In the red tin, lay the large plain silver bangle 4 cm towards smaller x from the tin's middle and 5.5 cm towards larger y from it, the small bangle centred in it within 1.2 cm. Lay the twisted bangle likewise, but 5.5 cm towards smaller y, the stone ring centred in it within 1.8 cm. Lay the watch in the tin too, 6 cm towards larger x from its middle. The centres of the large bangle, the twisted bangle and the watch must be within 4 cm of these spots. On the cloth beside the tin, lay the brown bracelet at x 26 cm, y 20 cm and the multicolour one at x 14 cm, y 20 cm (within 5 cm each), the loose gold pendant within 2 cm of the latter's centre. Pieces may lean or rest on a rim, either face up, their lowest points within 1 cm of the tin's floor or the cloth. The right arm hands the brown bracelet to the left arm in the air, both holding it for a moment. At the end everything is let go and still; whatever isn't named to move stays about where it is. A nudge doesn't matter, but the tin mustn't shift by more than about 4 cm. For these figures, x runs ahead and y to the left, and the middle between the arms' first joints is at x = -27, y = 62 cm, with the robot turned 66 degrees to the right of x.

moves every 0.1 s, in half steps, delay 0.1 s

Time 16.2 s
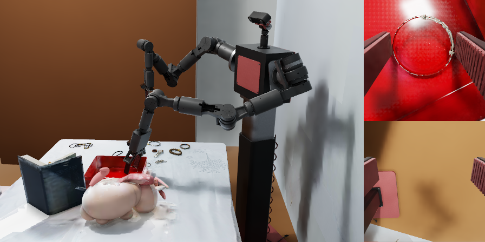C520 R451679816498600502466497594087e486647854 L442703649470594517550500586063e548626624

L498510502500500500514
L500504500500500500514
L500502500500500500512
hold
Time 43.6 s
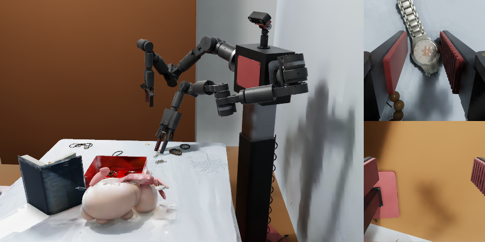C520 R451679816498600502466497594087e486647854 L471707709466586463427500569032e548617678

L498498500500500500487
L500500500500500500487
hold
hold
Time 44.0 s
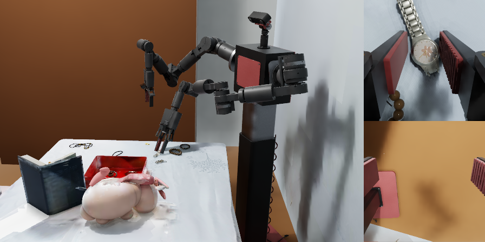C520 R451679816498600502466497594087e486647854 L471707709466586463427501568032e547614677

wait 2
L496476496
L495450491
L485418470500506500490
L477398455500512500490
L461418419500514500490
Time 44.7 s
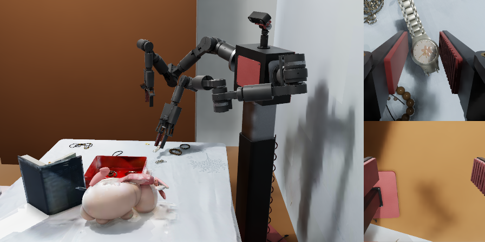C520 R451679816498600502466497594087e486647854 L470696705465587464430501571032e543610669

L450448392500516500490
L448476377500518502490
L446492373502518502490
L446500371502520500490
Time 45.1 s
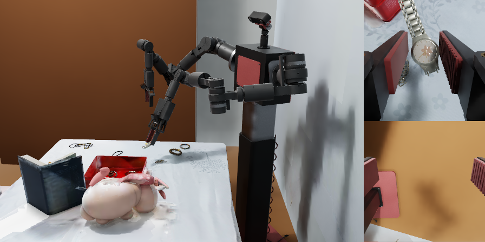C520 R451679816498600502466497594087e486647854 L460686684460586469440501580031e539604645

L447500369500520500490
L449500369500518500490
L447498369502518500490
L447500369502518500490e536514414
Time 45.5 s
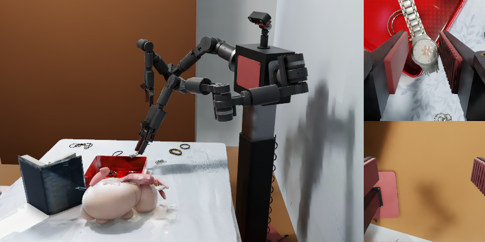C520 R451679816498600502466497594087e486647854 L448686659456587476455502590031e543604622

L449504369500516502490e534518429
L447530385502514502490
L444552395502512500490
L458568431502506500490
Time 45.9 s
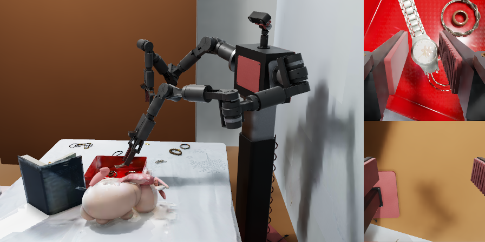C520 R451679816498600502466497594087e486647854 L437689635452586484469501595031e549607609

L470574466502502500490
L481562490
L488544499
L492528499
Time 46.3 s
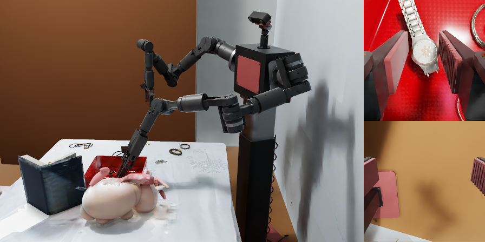C520 R451679816498600502466497594087e486647854 L431702627452587485471501596031e549612611

L496518502
L498510500500500500515
L500506500500500500515
L500502500500500500512
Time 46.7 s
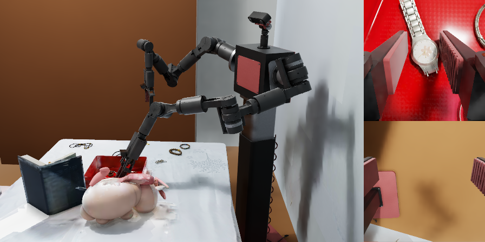C520 R451679816498600502466497594087e486647854 L429705627452587485471500596037e548614614

hold
hold
hold
R501502476500504500500 L509476505
R500504450500508500500 L517450506
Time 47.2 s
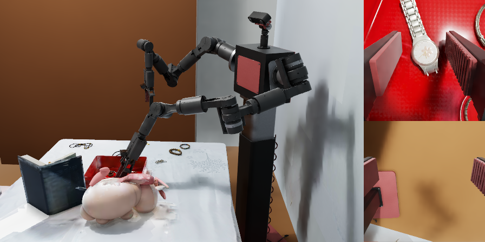C520 R451679815498600503467497594087e486647853 L430705627452587485471500596044e549613612

R498508411498514502500 L541420507498508500500
R499510383498520502500e490488428 L562398505498514498500
R501510371498520502460e491482418 L594418503500528498500
R499510367498516502460 L619444498500538498500
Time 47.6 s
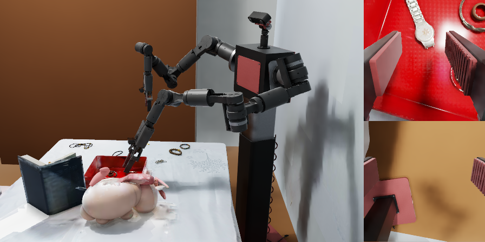C520 R450681796497600502481497598082e485646840 L440690630452587489480501598044e555607600

R502510363498518502460 L636470493498544496500e607492390
R502510363500520502479 L640484488498548496500e614494402
R501516365500520502500 L642486492501550494500
R503522366498520502500 L642490488501548494500
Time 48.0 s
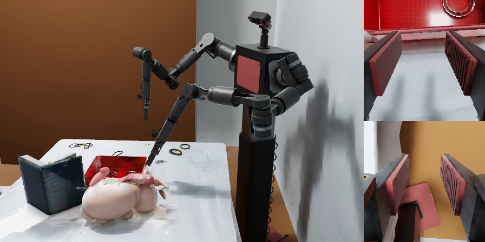C520 R450684769496600502496498600034e487642820 L469683630454589505516503599044e576603578

R504532374498520502500 L640486488500546496500
R503540384498518500500 L640488488499546494500
R504534416498512500500 L634488487499538494500e607456466
R505526442500508500500 L628486489500532496500e606450474
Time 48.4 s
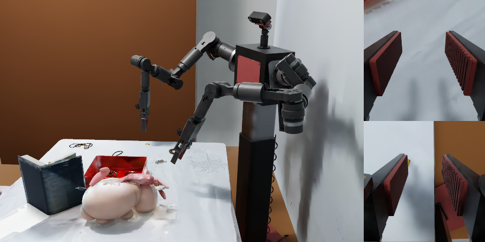C520 R450691744495600501511500599035e492638803 L498680629462590521551502586044e598594566

R503514472 L600494491500520496500
R503504492 L569498492500508496500
L535498496
L511500495
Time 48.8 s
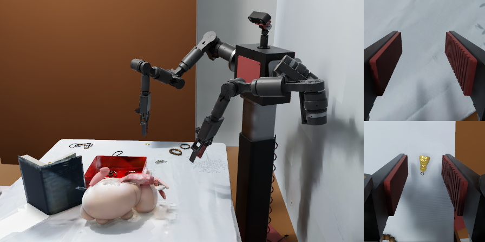C520 R450694738495600501514500599035e494636798 L516679628468591526563500578044e613585563

hold
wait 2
R498526500500508500500
R498552500500514500500
R500558502500508500500
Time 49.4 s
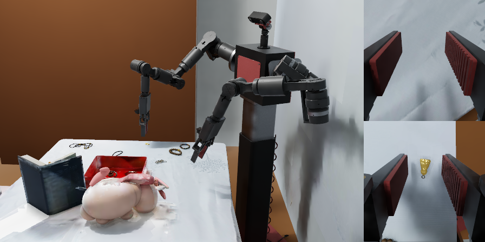C520 R449697738495600501518500598035e495637799 L517679628468591526563500578044e614584563

R500550502500504500500
R500534502
R502522502
R502512500
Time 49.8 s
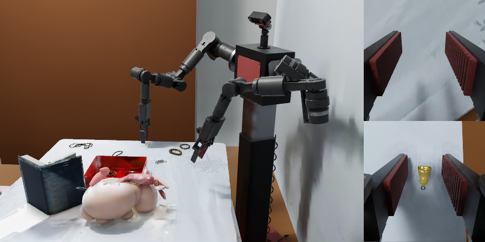C520 R449706739495600501521500598035e497640800 L517679628468591526563500578044e614584563

R500504500
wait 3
R500502500
R500504500
R500506500
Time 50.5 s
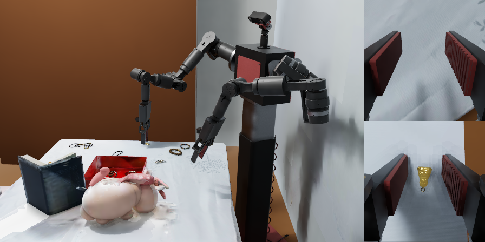C520 R449707739495600501521500598035e497641800 L517679628468591526563500578044e614584563

R500506500
R500506500
R502504500
R502504500
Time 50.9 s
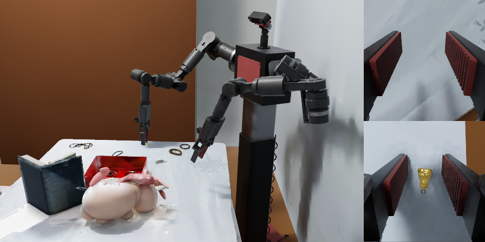C520 R449708739495600501521500598035e497641800 L517679628468591526563500578044e614584563

R500506500
R500506500
R502506500
R500506500
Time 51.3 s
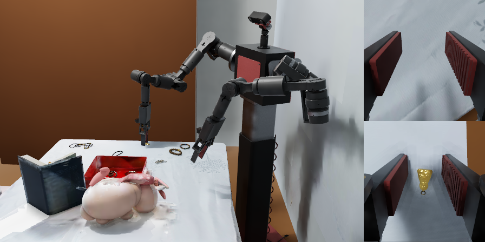C520 R449709739495600501521500598035e498641800 L517679628468591526563500578044e614584563

R500504500
R500500500
hold
R502500500
R502498500
hold
R500498500500500500481
R500498500500500500481
